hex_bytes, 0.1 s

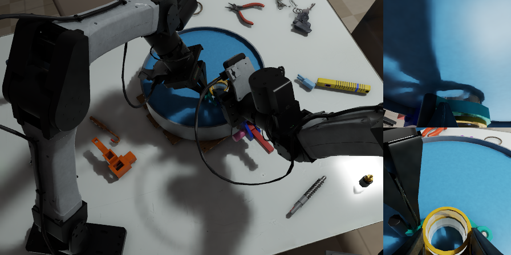R 27 639 433, -52 44 73, 81 0 58, 39. L -22 648 438, 44 88 -18, 26 7 96, 0. Camera 737, -6 88 47, 100 7 0

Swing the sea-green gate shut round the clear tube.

800800800800800800B878168267B0800800800FFF
